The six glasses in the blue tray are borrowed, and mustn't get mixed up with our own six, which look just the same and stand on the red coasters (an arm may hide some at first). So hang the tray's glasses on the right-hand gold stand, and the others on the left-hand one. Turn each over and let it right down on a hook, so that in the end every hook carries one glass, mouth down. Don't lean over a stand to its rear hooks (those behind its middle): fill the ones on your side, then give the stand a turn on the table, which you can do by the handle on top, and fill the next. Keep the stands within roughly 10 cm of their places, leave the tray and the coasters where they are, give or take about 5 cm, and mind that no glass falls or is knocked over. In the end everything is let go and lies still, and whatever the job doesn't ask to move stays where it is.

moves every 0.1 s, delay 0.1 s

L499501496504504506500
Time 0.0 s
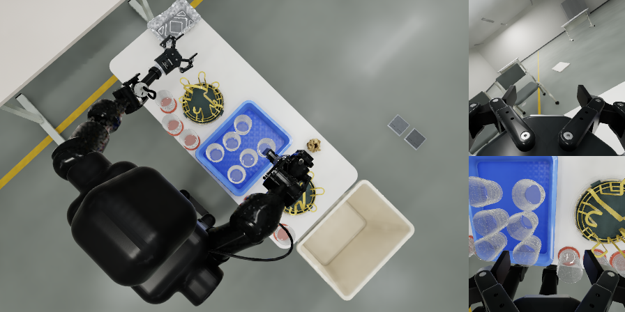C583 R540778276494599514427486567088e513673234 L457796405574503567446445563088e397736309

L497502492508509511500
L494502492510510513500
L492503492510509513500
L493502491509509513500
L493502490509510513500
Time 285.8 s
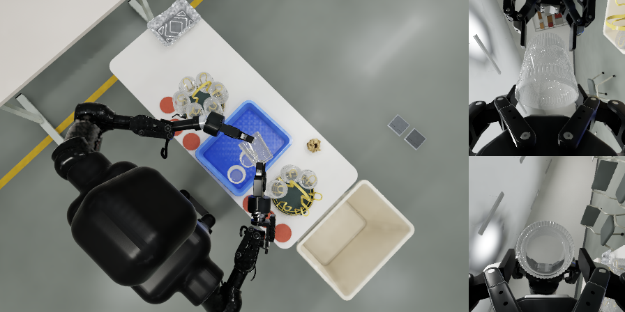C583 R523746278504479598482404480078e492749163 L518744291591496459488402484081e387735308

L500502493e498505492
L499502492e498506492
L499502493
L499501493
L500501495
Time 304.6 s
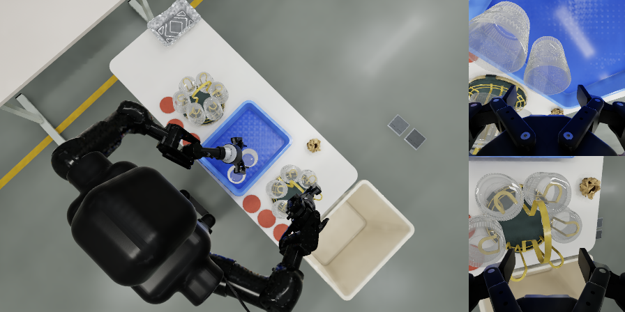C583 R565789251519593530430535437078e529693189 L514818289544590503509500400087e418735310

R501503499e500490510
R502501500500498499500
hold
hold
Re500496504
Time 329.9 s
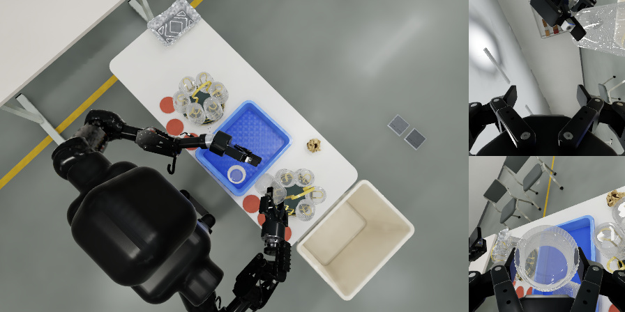C583 R537766253514543589438433542069e487734150 L523740273589493454481404478087e394740304

R498511499491501494490
R498510499491500493490
R500514499489501490490
R498510500492500493490
R499508501492500494490
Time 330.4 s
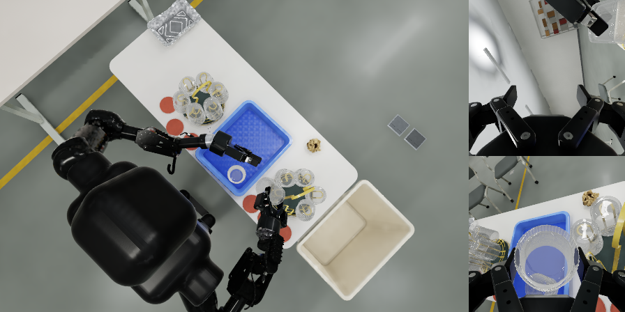C583 R537772252523556580431452554069e488734150 L523740273589493454481404478087e394740304

R501510499490501492490
R499508500492500492490
R500507501492500493490
R501508500492501493490
R501507501492500493490
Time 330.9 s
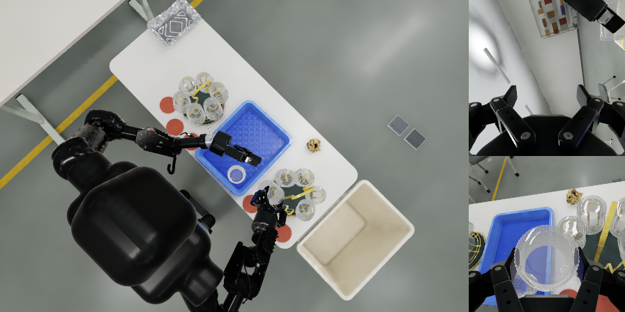C583 R537777251533564569427471561069e490734151 L523740273589493454481404478087e394740304

R500505501494500495490
R501504501495500495490
R502506500495501495490
R501505500495501495490
R500504501495500496490
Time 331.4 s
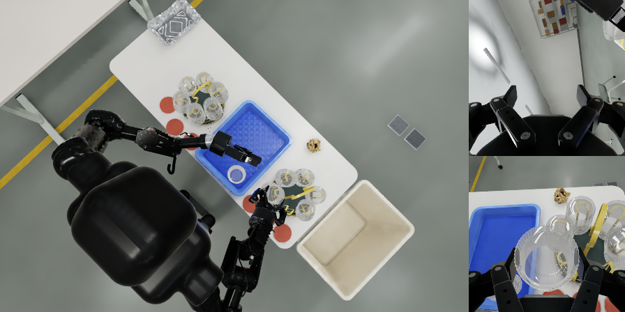C583 R538779251540568562425486565069e493736153 L523740273589493454481404478087e394740304

R501504501495500496490
R501503501497500497490
R500503501
R501503500498500499490e496508504
R502503499e496509504
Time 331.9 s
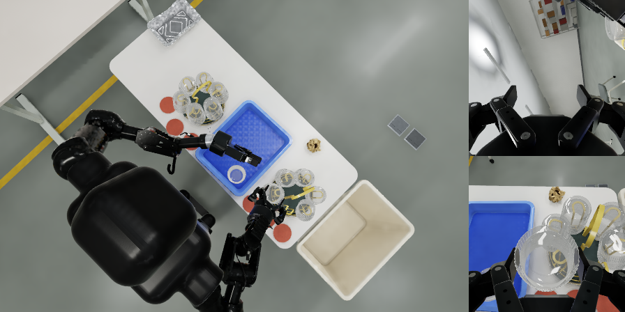C583 R539781251543569557425493565069e494738155 L523740273589493454481404478087e394740304

R503502500499501498490
R503502499
R501503500
R502503500499500499490
R502503500
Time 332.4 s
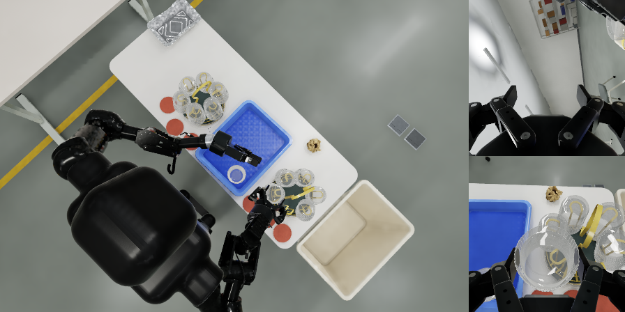C583 R540782251545569556425496566069e493741157 L523740273589493454481404478087e394740304

R501503500498500499490
R502503499
R501503500499501499490e497506503
R502503500e496507503
R501503500499500499490
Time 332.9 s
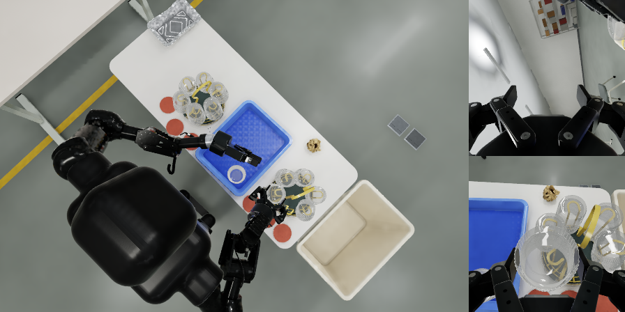C583 R540783251547570554425499566069e493742158 L523740273589493454481404478087e394740304

R501502499
R500502499
hold
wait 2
L497509500506502503500
L494519499512504506500
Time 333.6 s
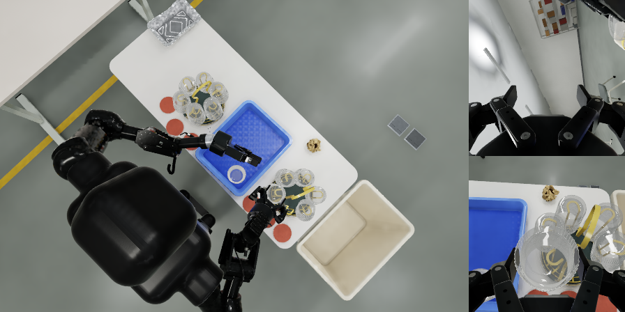C583 R540783251547570554425500566069e493743158 L523740273589494454482404477087e394739304

L492526501515505507500
L491528501516505508500
L491530502517505508500
L490529501516505508500
L490531502516505508500
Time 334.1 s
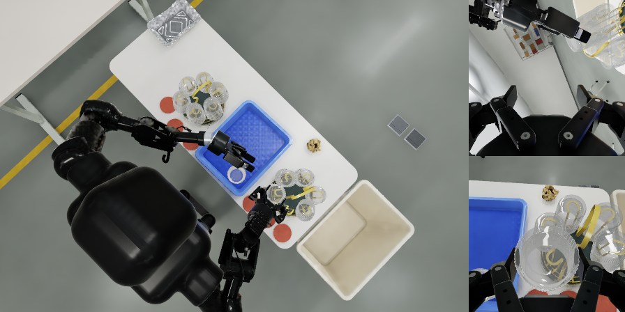C583 R541783251547570554425500566069e493743158 L519754272583519448491412454087e392734311

L489531501517506507500
L489533502517505507500
L489534503517505507500
L488534503516505506500
L488534504516504506500
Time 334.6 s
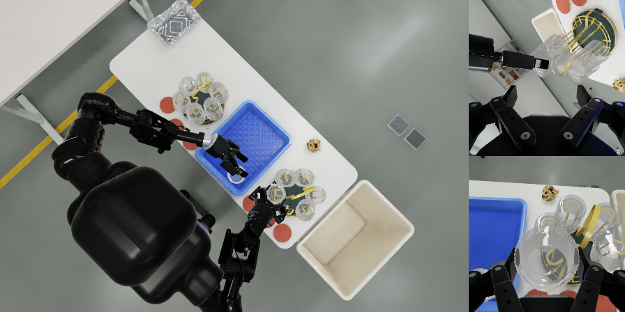C583 R541783251547570554425500566069e493743158 L513771271574544449495428431087e393730315

L492521503510502504500
L492520502510503503500
L488529502514504504500
L491522502510503504500
L492521502510503503500
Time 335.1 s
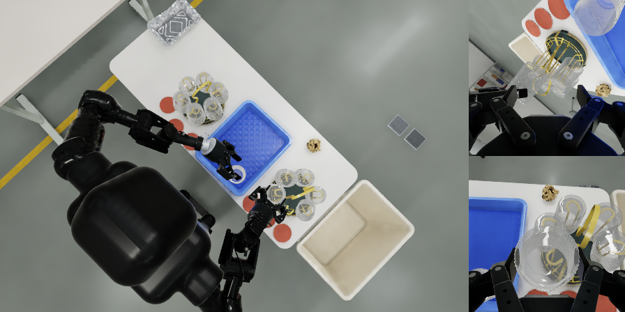C583 R541783251547570554425500566069e493743158 L507785271566561456495445417087e393729316

L489528502514504503500
L491521501509502503500
L492520501510502503500
L489529501515504503500
L492520499509503502500
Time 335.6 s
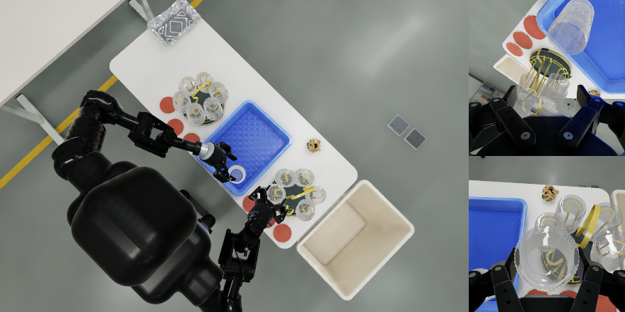C583 R541783251547570554425500566069e493743158 L502798272560573467493464407087e395730316

L495519500510503502500
L493525500514504502500
L495518498509503502500
L499514499508503502500
L500516500511503502500
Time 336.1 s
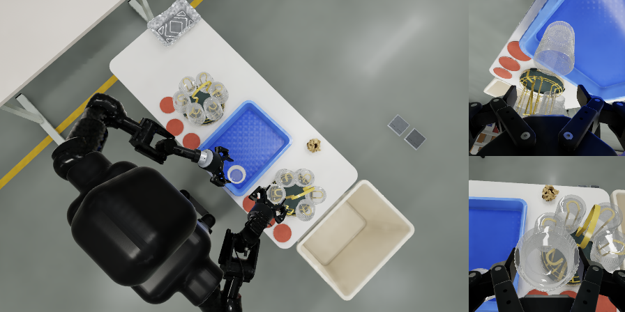C583 R541783251547570554425500566069e493743158 L498809272555580478488481402087e397732314

L501515499510503501500
L501509499506502500500
L503507500504501500500
L504507500504501501500
L504507499503501501500
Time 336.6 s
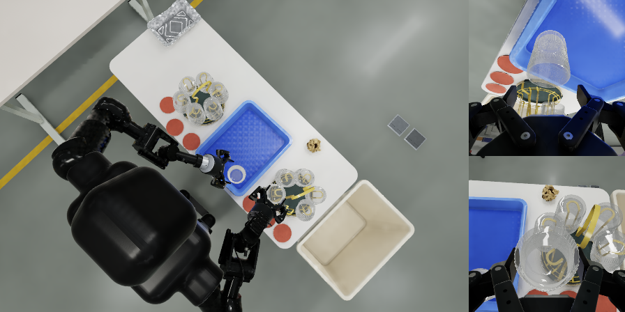C583 R541783251547570554425500566069e493743158 L498815272553584487484494401087e401734312

L505506499503501500500
L504506500503501500500
L504506500503501500500
L503504500503501500500
L502502500e507498502
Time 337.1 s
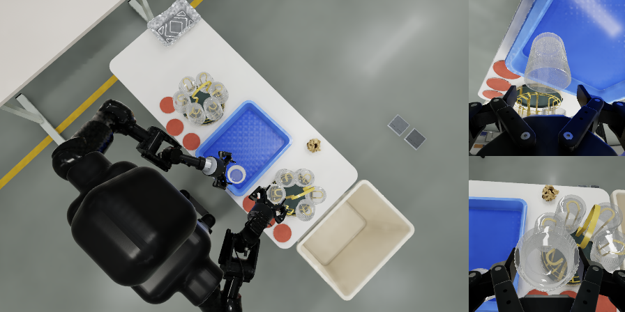C583 R541783251547570554425500566069e493743158 L500818271552585490483499402087e404736311

Le506498503
L503498503
L502498501
hold
hold
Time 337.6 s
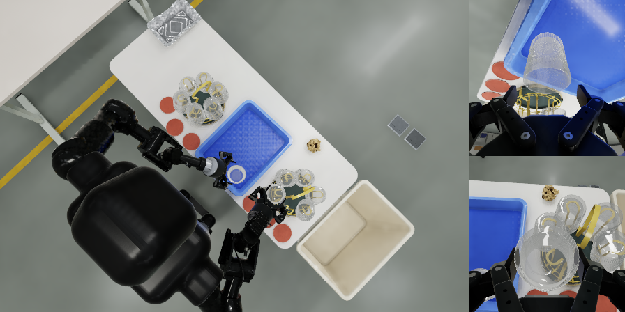C583 R541783251547570554425500566069e493743158 L500819272552585491482500402087e405735311

hold
R503504500 L501502500
R505509500 L502504500
R506511500 L502505500
R506510500 L502505499
R507510501 L503505499
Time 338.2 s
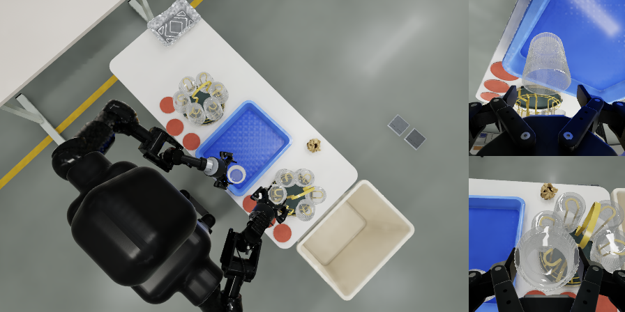C583 R542787251547570554425500566069e493743158 L501820272552585491483500402087e406736310

R507510501 L503505498
R506510501 L502505498
R504511501e496507504 L502505499
R502512501e494508504 L502505499
R500512501 L503505499
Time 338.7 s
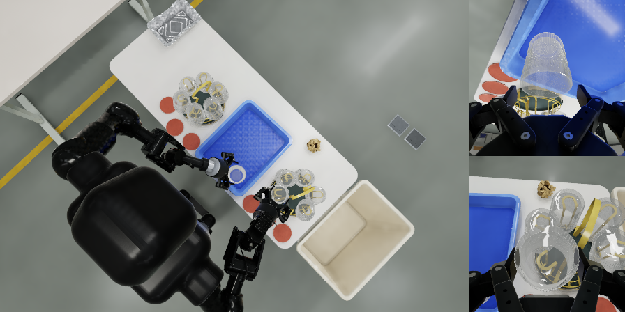C583 R546793251548570554425501566069e493744159 L503822272552585491483500402087e408737309

R500512501 L503505498e508500499
R500513502 L503505498
R500512502 L504504501
R500511502 L503504501
R500507502 L502503499
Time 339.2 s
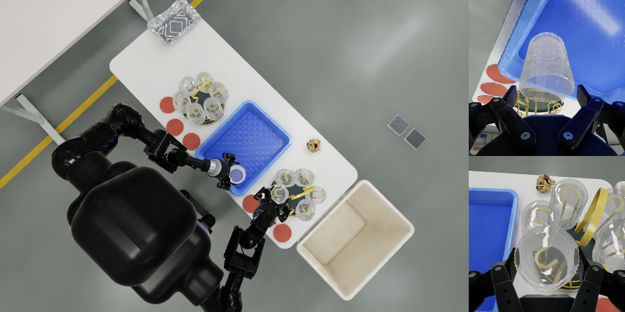C583 R546799251548570553425501566069e492746160 L504825271552585491482500402087e411737308

R500506502 L502503499
R500507502 L502503499
R500508502 L501503499
R499507502 L501503499
R500506502 L501503499
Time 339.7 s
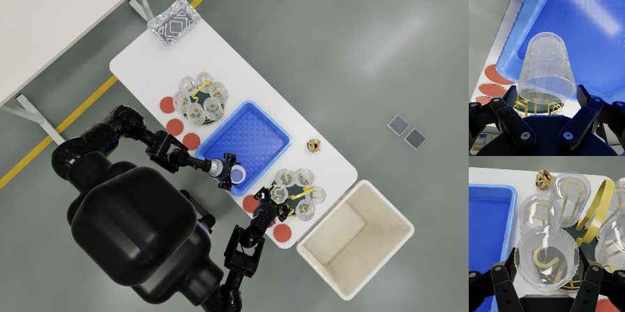C583 R546803251548570553425501566069e492747161 L505826271552585491483500402087e412738307

R500506502 L501503499
R500505502 L501503499
R499504502 L501503499
R499504501 L501502499
R500504501 L501502499
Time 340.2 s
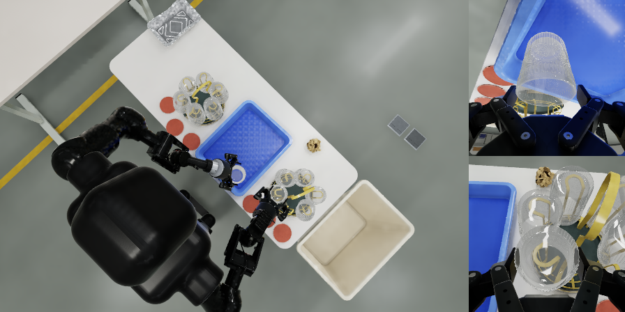C583 R546806251548570553425500566069e492748162 L506827271552585491483500402087e413738306

R500504502 L500502499
R499503502 L500502499
R499502502
R499502501e505497500
R500502501e506497500 L500502499
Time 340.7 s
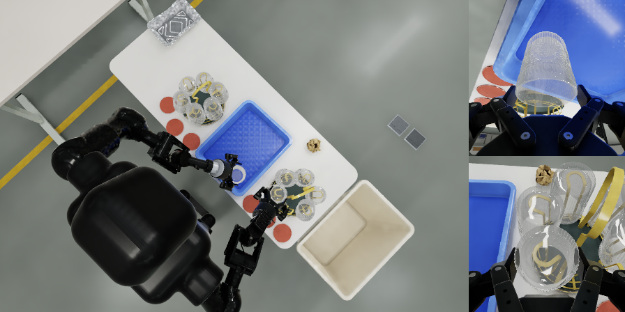C583 R546808252547570554425500566069e492748162 L506828271552585491482500402087e413739306

R501502501 L500502499
R501502501
L500501500
R500501501 L501502500
R500502501 L501502500
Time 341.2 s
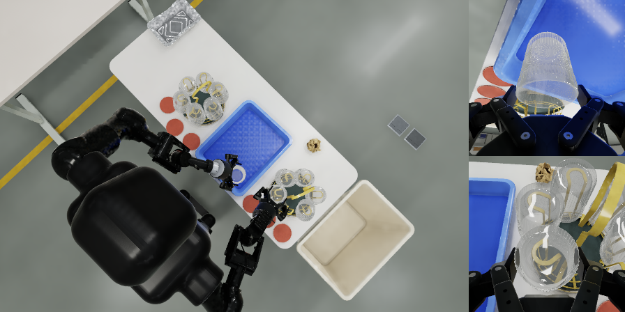C583 R546809251548570553425500566069e493748162 L506828271552585491482500402087e413739305

R500502502
R499502502
R499502502 L501501500
R499502502
R500501501e505497500
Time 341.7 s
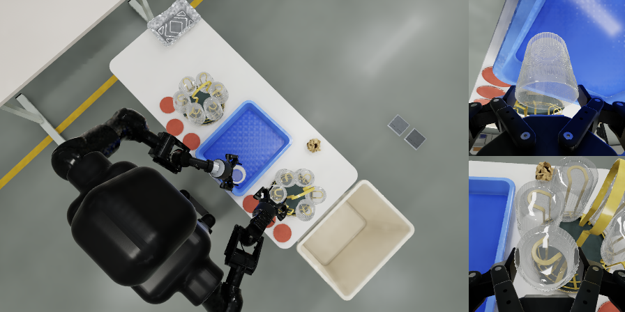C583 R546810251548570553425500566069e493748162 L507829271552585491482500402087e414739305

Re505497500
hold
hold
hold
R500500501500500500514 L500501500500500500473
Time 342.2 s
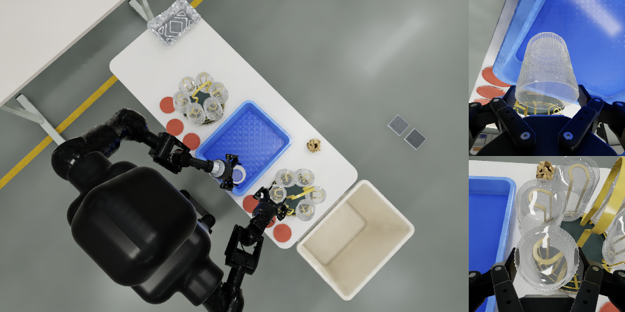C583 R546810252547570554425500566069e494747162 L507829271552585491482500402087e414739305

R500500501500500500509 L500501500500500500473
R500500500500500500506 L500500500500500500481
L500500500500500500481
L500500500500500500481
hold
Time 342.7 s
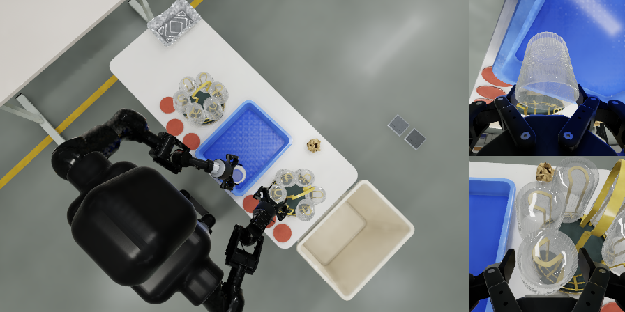C583 R546810252548570554425500566078e494747162 L507829271552585491482500402080e414739305

R495495496 L500491500
R492489491 L500482500
R490485487 L502472503
R489483485 L502468504
R490486489506500505500 L502472505494496498490
R493489494511500509500 L503478506488494496490
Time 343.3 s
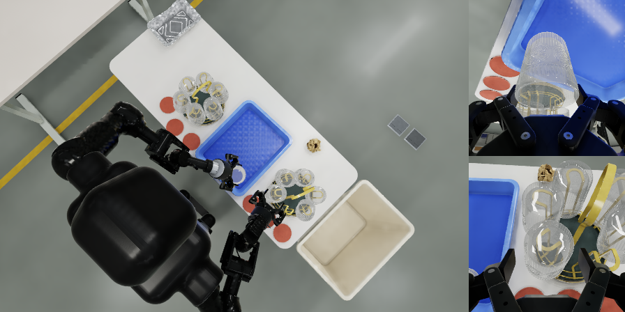C583 R541804248546569556425497566078e492742157 L507818270552585489483498402080e411736310

R495490495513500510500 L502481510487493496490
R495489498514500511500 L502481512488493496490
R495488499514501512500 L504479515488494496490
R494486501514501511500 L504478517487494496490
R493484503514500511500 L506475521488493496490
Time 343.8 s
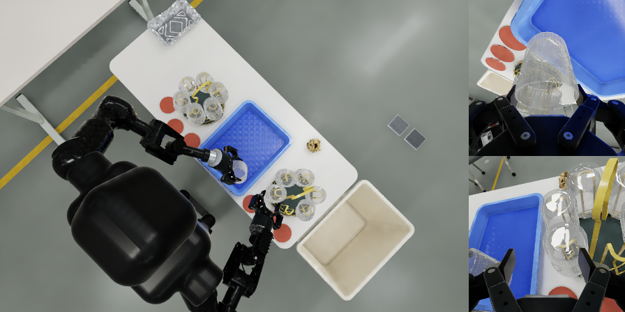C583 R537797248532560573429465561078e488736151 L508808274560577476493475403080e404733314

R492483505514500511500 L506474522488493496490
R493481506514501511500 L506472524487494495490
R491480508514501512500 L507470527487494495490
R490479509514500512500 L507468529486493495490
R490478510515500512500 L508466530485492495490
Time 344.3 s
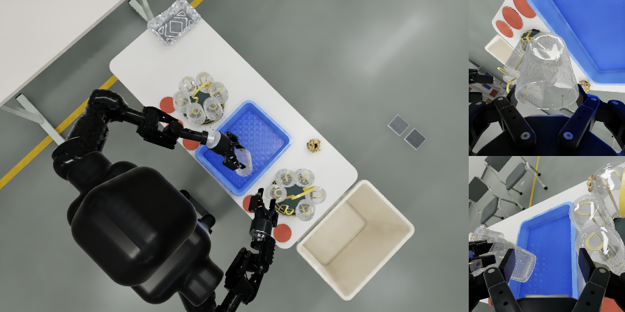C583 R532787252521545587440435547078e486735150 L512793284569564465500452412080e398729317

R491478510514500511500 L507467527485492495490
R491478510513500511500 L505469524485493495490
R491479509512501510500 L503471518485494494490
R492480509512501510500 L502472515485493494490
R491479510512500510500 L500475508484493494490
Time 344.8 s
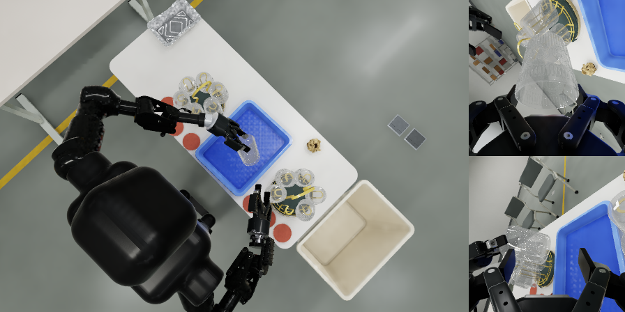C583 R527776257514526596456415529078e483737150 L515777295579546459505429430080e394726319

R491479510512500510500 L499476503484493494490
R490479510512500510500 L497478497484494494490
R490479511512499510500 L496478494485494493490
R490479511512499510500 L495480491484494493490
R491479510512500510500 L495480489483494493490
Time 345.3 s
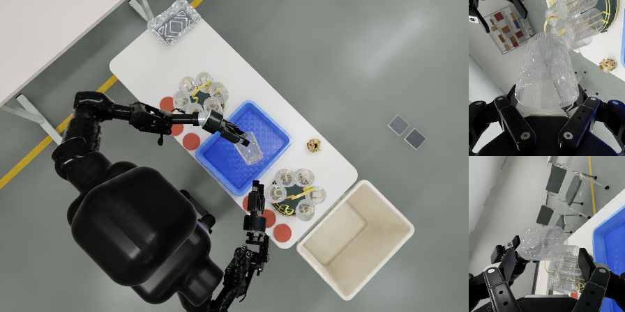C583 R522765262511507599473404510078e480741152 L514765295588524459503412453080e388729315

R491481509512500509500e488514508 L496479489484494493490
R491482508511500509500e487514508 L496477491484493493490
R493482507511500509500 L498473497483494492490
R493482507511500508500 L500471501483494492490
R495490504506500505500 L501482502491496496490
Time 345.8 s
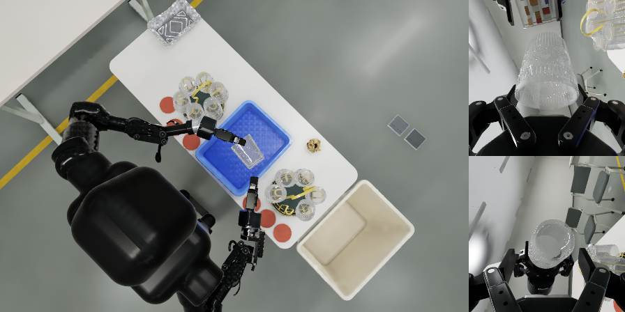C583 R518756266512489599490401491078e476747155 L512754292594502465495402481080e384733308

R498496501 L500493499497499498490
L500498501
L500498501
L500497501
L501497501
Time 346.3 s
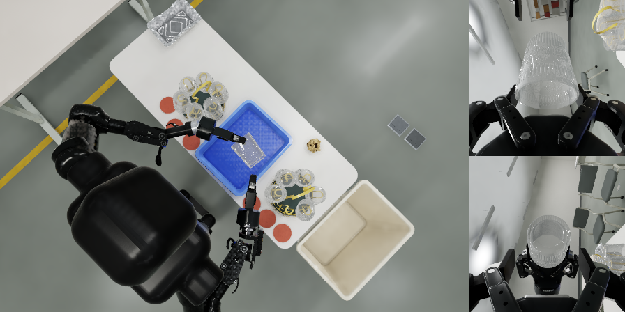C583 R517754267512486598493401487078e475748156 L512752292594498467493401486080e383734307

L501497500
L500498500
hold
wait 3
L499502487
L498503477
